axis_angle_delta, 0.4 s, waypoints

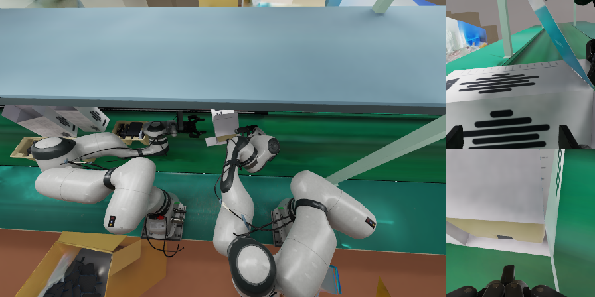R 375 -34 79, 47 41 -78, 39 -89 -23, 0. L 481 160 99, 22 -96 -18, -97 -21 -10, 89. Camera -100 -1 923, 46 4 -89, 5 -100 -2

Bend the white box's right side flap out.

right position: 0.9 -5.9 -0.1; rotation: 0.60 -0.06 0.79 7.4
left position: 0.0 -1.1 -0.6; rotation: -0.80 -0.06 -0.60 0.8; gripper: 8.9
